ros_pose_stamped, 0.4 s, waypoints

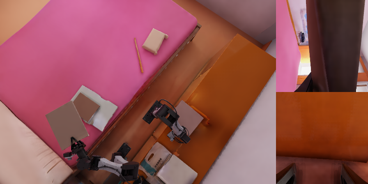R -246 -253 349, -8 -24 -97, 100 -6 -7, 55. L 326 274 653, 94 -32 4, -4 2 100, 21. Camera 56 -87 1728, 12 -15 -98, -79 -62 0
right_pose: {position: {x: -0.2464, y: -0.2525, z: 0.3495}, orientation: {x: 0.718, y: 0.684, z: -0.112, w: 0.060}}
right_gripper: {position: 0.0548}
left_pose: {position: {x: 0.3257, y: 0.2735, z: 0.6531}, orientation: {x: 0.562, y: 0.405, z: 0.416, w: 0.589}}
left_gripper: {position: 0.0207}

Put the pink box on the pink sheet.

right_pose: {position: {x: -0.2458, y: -0.3060, z: 0.3463}, orientation: {x: 0.689, y: 0.673, z: -0.207, w: 0.168}}
right_gripper: {position: 0.0539}
left_pose: {position: {x: 0.3258, y: 0.2735, z: 0.6531}, orientation: {x: 0.562, y: 0.404, z: 0.417, w: 0.589}}
left_gripper: {position: 0.0000}
